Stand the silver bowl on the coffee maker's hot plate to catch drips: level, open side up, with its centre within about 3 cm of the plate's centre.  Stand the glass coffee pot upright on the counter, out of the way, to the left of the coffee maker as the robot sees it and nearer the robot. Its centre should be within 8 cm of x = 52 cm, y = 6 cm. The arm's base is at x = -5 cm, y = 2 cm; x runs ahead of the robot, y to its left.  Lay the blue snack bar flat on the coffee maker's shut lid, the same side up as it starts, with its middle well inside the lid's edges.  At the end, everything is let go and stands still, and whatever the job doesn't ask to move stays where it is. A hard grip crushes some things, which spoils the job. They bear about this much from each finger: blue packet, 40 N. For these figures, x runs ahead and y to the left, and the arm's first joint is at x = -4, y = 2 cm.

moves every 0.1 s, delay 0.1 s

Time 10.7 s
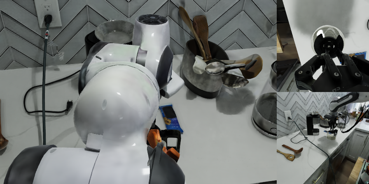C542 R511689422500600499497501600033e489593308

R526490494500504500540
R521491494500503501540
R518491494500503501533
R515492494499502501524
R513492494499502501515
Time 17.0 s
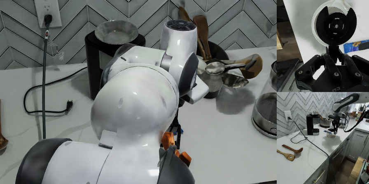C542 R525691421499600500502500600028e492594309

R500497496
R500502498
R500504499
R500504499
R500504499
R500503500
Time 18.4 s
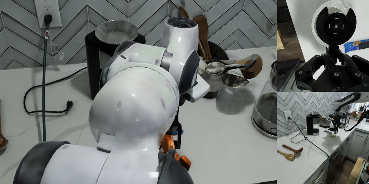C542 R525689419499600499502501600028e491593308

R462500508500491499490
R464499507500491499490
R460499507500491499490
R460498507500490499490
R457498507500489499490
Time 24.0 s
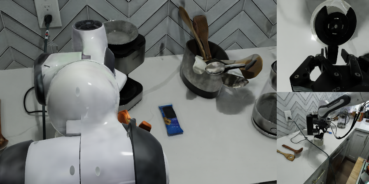C542 R472698431500600500462500592054e484596315

R501469499501498501500
R502452501503497502500
R509436508506494504534
R516429514509491507534
R528432523512488509532
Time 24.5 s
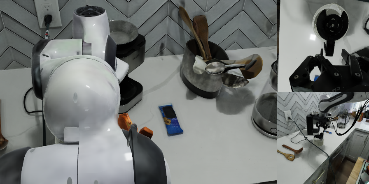C542 R474682432496600505458493591065e485594311

R536438530514486511523
R541445536516484512514
R542449540516484512505
R542450543517483512500
R541450545517483512500
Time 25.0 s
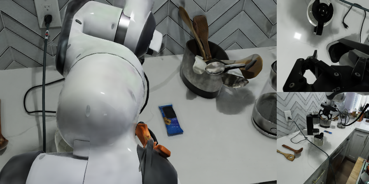C542 R487661441479595522448470580088e488593307

R541451547517483512500
R542452549517483512500
R540456549516483511500
R539460548515484510500
R530471541511487507500
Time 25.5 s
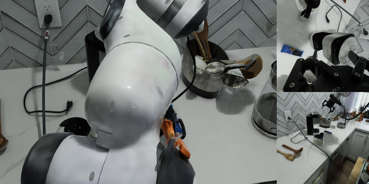C542 R502640453458583537442444559088e493595314

R523481535508490504500
R513493526504494502500
R506500520501496500500
R503503514
R503504511
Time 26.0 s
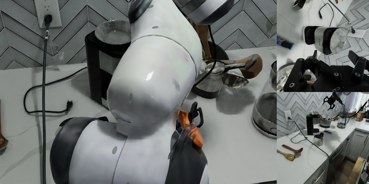C542 R509632461450576540440435548088e498600323

R503505509
R503506508
R503506507
R503505505
R502502502
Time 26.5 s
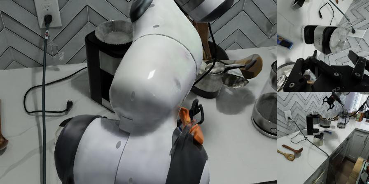C542 R509633463449577539440436548088e499601326

R502500500
R502499498
R501499497
R501500497
R500501498
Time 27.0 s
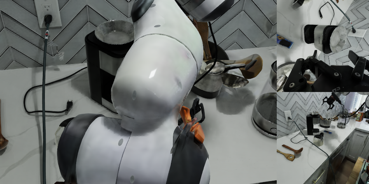C542 R509633464449577539440436547088e500602327

R500501498
R500501498
R500501498
R500501498
R499500498
R494505501500501500460
R490509503500501500460
R481519509500501500460
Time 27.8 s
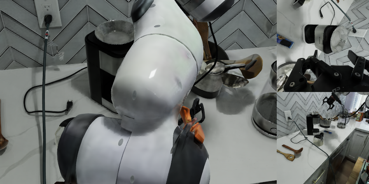C542 R509634464450577539439436548076e499602327

R474526515501502500460
R471531518501503500468
R472532519501503500477
R481524514501503500486
R486520513501503500487
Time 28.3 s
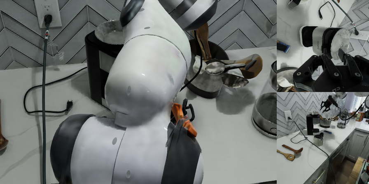C542 R501643468449577538439436548036e497602328

R489518513501503500492
R491514512501502500494
R491514512
R492513513
R494510511
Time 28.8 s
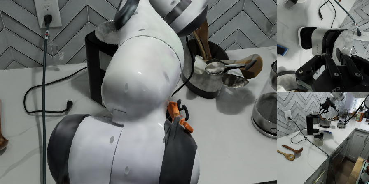C542 R497648470449577538440437548026e496603329

R496507510
R497504509
R498502508
R498502508
R498502508
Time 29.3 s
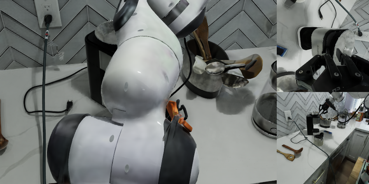C542 R497649470450577538440437548026e496603329

R498503506501502500474
R498502504501502500474
R499501502500501500477
R499500500500501501486
R500499499499501501494
